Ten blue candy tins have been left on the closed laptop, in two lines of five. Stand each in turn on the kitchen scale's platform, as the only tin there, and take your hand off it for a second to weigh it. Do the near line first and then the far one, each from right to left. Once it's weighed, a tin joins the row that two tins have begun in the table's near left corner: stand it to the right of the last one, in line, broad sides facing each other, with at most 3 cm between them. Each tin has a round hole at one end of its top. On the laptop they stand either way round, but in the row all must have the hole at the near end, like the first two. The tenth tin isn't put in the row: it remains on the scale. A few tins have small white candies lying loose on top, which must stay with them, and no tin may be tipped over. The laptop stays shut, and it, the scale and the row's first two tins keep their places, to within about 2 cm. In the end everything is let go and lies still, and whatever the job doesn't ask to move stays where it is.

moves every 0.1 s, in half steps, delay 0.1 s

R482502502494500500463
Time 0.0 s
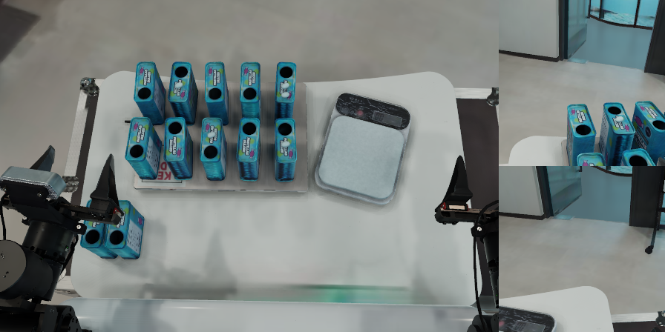C568 R576662318506511599600506493088 L431658324518508598598492482088

R464504505485498500463
R434504511472500498477
R412504514462502500495
R395504515458504499500
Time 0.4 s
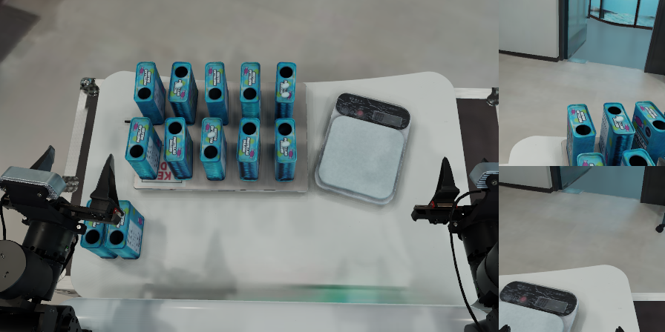C568 R564664320501527596600504498052 L431658324518508598598492482088

R392504516454508500500
R385510516452508501500
R385512514450506501500
R384514512449504500500
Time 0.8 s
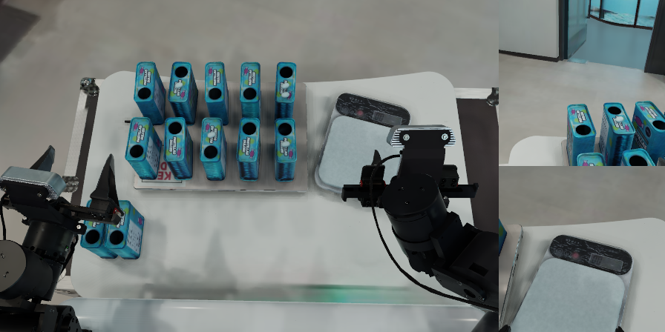C568 R540665323501556583600501499051 L431658324518508598598492482088

R379516510448502500500
R386518505447502498500
R394516503449502498500
R426512499461502498500
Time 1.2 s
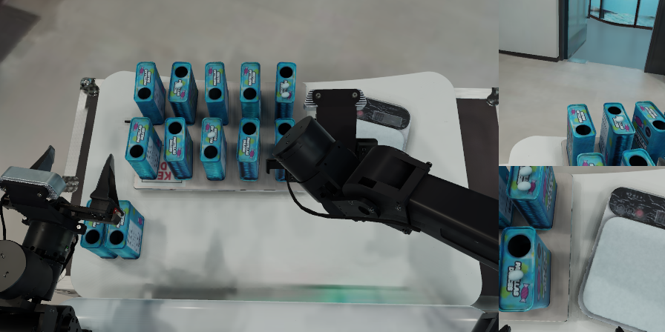C568 R513667328501582557600500498051 L431658324518508598598492482088

R452510494473502496500
R481504493486502496500
R498502492495502497500
R504500494
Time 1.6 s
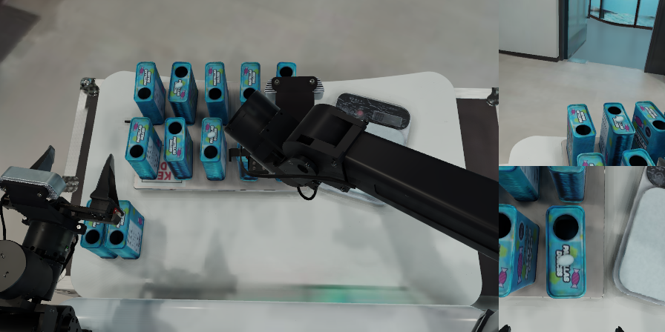C568 R506669327501588547600500498051 L431658324518508598598492482088

R503498497
R504498499
R504498499
R504498499
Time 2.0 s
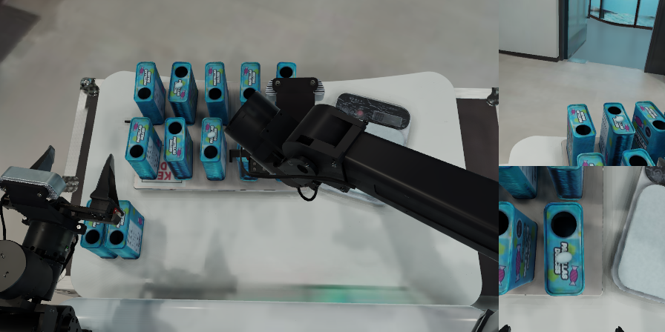C568 R507669327502588547600499498051 L431658324518508598598492482088

hold
hold
hold
hold
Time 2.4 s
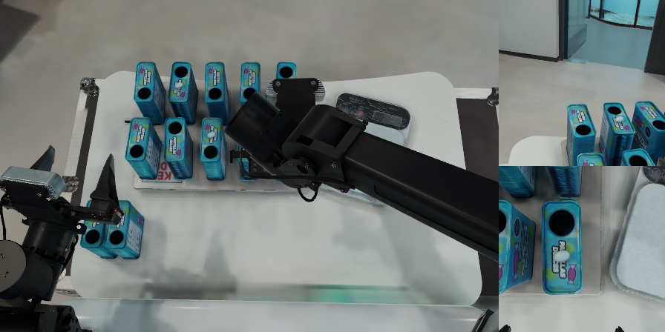C568 R507669327502588547600499497051 L431658324518508598598492482088

hold
R497512505500498500500
R495528512
R490554522500496500500
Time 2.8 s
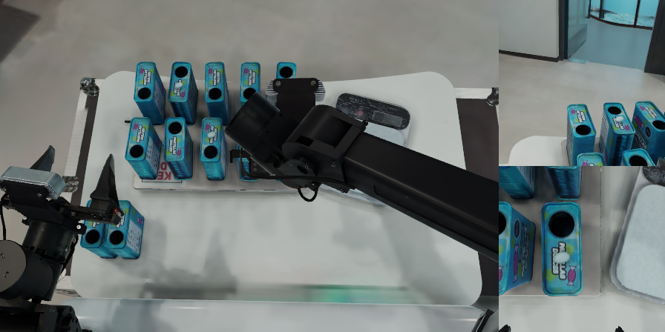C568 R507669327502588547600499497051 L431658324518508598598492482088

R488574529498494501500
R487566525498494501500
R487548519499494503500
R489524510
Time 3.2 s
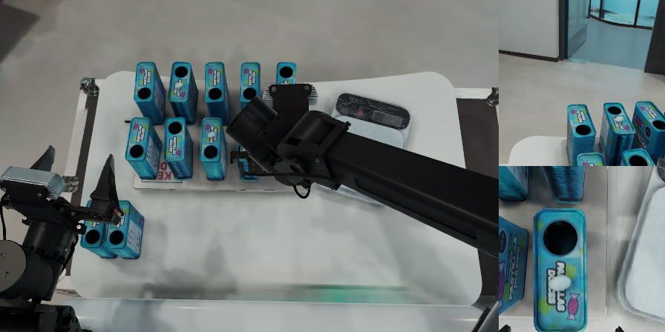C568 R506681332502588547600498499051 L431658324518508598598492482088

R493512504
R496508499
R497508499
R497508499
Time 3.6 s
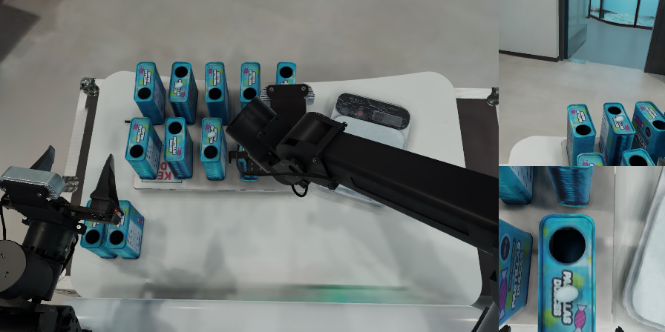C568 R505682333501588547600499500051 L431658324518508598598492482088

R498506501
R500502500
hold
hold
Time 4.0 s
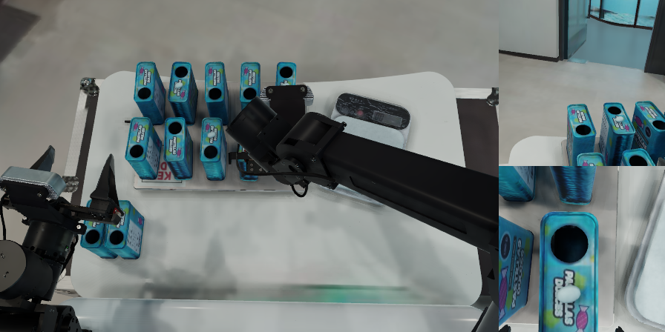C568 R505683333501589547600499501051 L431658324518508598598492482088

hold
R499504504
R500510506
R501512508
R501514508
R499512511
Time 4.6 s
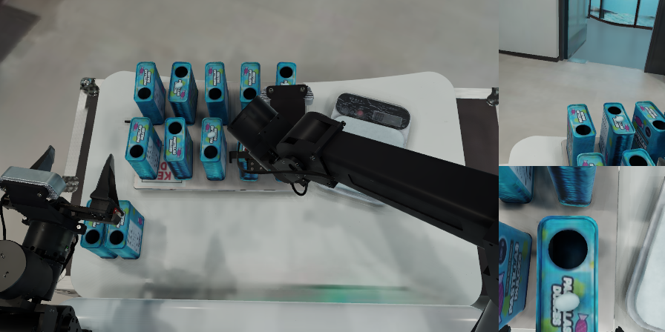C568 R505685334501589547600499500051 L431658324518508598598492482088

R499512511
R499512511
R499512511
R499512509
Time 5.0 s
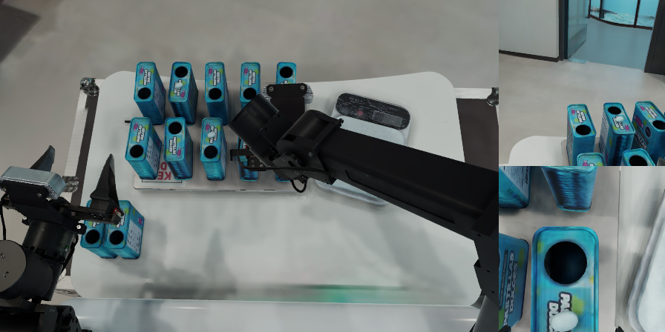C568 R505687336501589546600499500051 L431658324518508598598492482088

R499512509
R499514509
R499514511
R499512511
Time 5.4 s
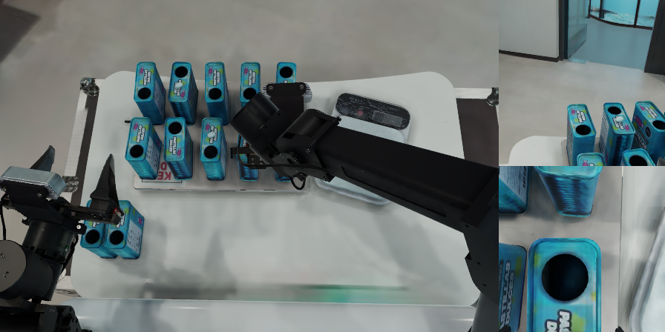C568 R505690337501589546600499500051 L431658324518508598598492482088

R499512511
R499512511
R499512511
R499508509
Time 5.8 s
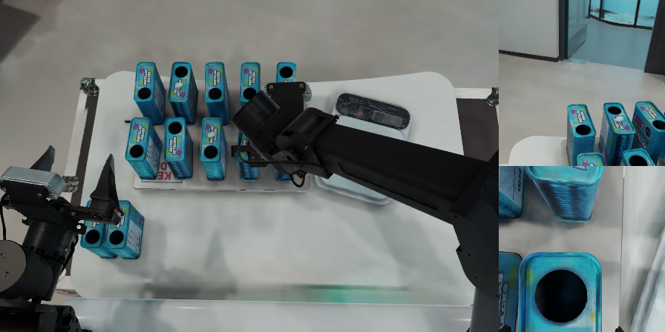C568 R505692339501589546600499500051 L431658324518508598598492482088

R497504505
hold
hold
hold
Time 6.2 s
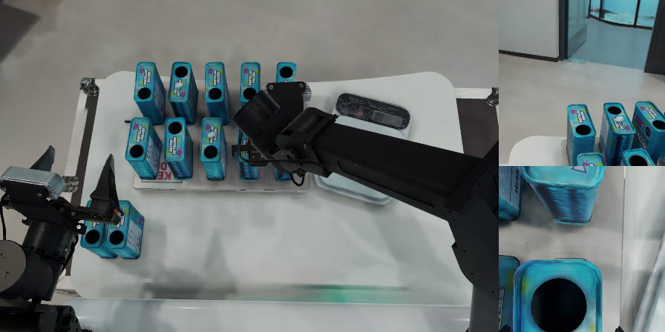C568 R505693340501589546600499501051 L431658324518508598598492482088

hold
R498498501500500500472
R500500500500500500472
R500500500500500500484
R500500500500500500489
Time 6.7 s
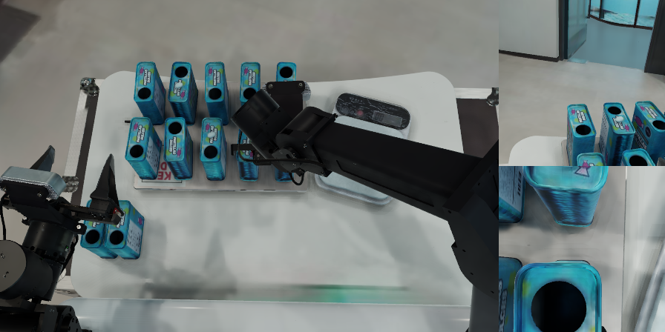C568 R505693340501589546600499501035 L431658324518508598598492482088

R500500500500500500489
R500500500500500500489
R502486499500496500490
R504472499
R523464499500468500490
R537460505503442501490
